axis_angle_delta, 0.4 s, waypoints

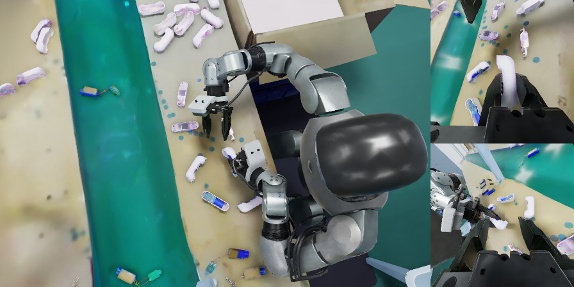R 233 -135 133, 13 88 -46, 75 -39 -53, 50. L 190 -74 68, 42 -61 -67, -91 -25 -33, 22. Camera 266 48 864, -3 -21 -98, -99 16 0

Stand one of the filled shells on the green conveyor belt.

right position: 0.0 0.1 0.4; rotation: 0.84 -0.47 0.27 0.6; gripper: 4.9
left position: 1.7 -0.3 1.7; rotation: 0.06 -0.68 -0.73 19.7; gripper: 0.0
